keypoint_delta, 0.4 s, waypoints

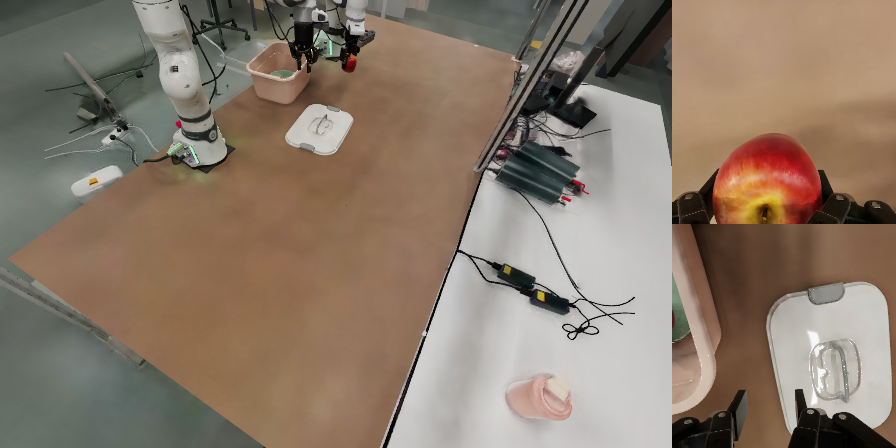R -90 663 1291, 0 99 -13, 87 -7 -49, 44. L 110 767 1557, -6 100 3, -58 -1 -81, 76. Camera 868, 5 80 59, 100 -6 0

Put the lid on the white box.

R561560396492499519507505529 L410383487516503562514500430
